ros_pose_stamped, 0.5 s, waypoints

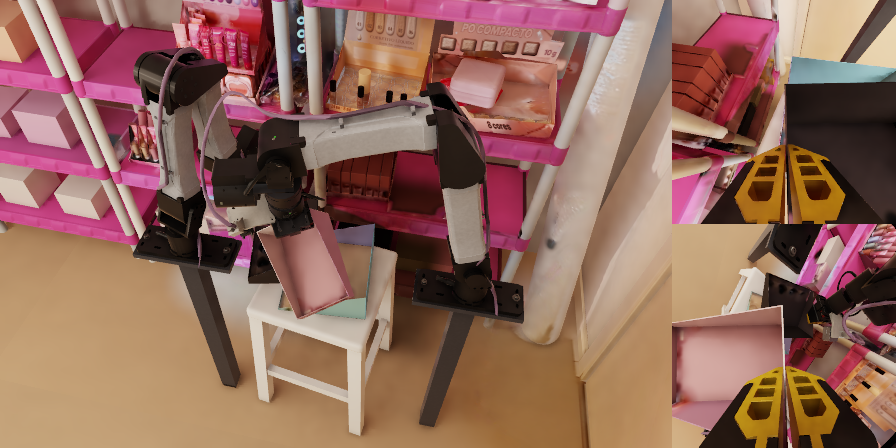R -19 54 358, 40 11 -91, 79 46 40, 2. L 188 105 154, 14 -73 -67, -97 -22 4, 2. Camera -631 -157 1085, 64 13 -76, 20 -98 0
right_pose: {position: {x: -0.0190, y: 0.0536, z: 0.3582}, orientation: {x: 0.498, y: 0.842, z: 0.150, w: 0.146}}
right_gripper: {position: 0.0019}
left_pose: {position: {x: 0.1884, y: 0.1055, z: 0.1539}, orientation: {x: 0.718, y: -0.565, z: 0.307, w: 0.267}}
left_gripper: {position: 0.0019}

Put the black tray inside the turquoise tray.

right_pose: {position: {x: -0.0189, y: 0.0533, z: 0.3580}, orientation: {x: 0.498, y: 0.842, z: 0.149, w: 0.147}}
right_gripper: {position: 0.0005}
left_pose: {position: {x: 0.1886, y: 0.0727, z: 0.1649}, orientation: {x: 0.680, y: -0.606, z: 0.309, w: 0.275}}
left_gripper: {position: 0.0000}
